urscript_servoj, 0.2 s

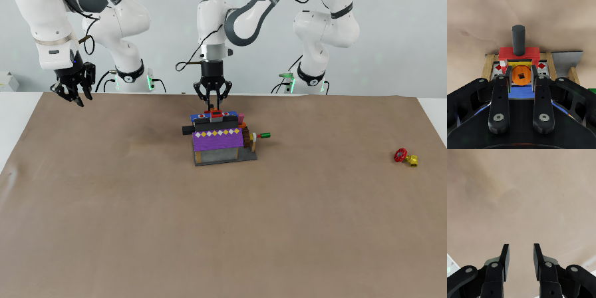R joints 24 -24 -21 -129 -10 108 -51, 441 -414 252, 0 -1 -100, 86 -51 1, 32. L joints -30 -2 -35 -133 36 138 88, 325 -36 111, 44 4 -90, -9 100 0, 29. Camera 1073 -34 853, -60 3 -80, 2 100 3
servoj([0.4116, -0.4143, -0.3743, -2.2529, -0.1772, 1.8764, -0.8907]) # right
rq_move(163) # right
servoj([-0.5284, -0.0436, -0.6082, -2.3229, 0.6284, 2.4091, 1.5301]) # left
rq_move(170) # left

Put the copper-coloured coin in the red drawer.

rq_move(165) # right
servoj([-0.5214, -0.0196, -0.6033, -2.3066, 0.6467, 2.4119, 1.5227]) # left
rq_move(255) # left
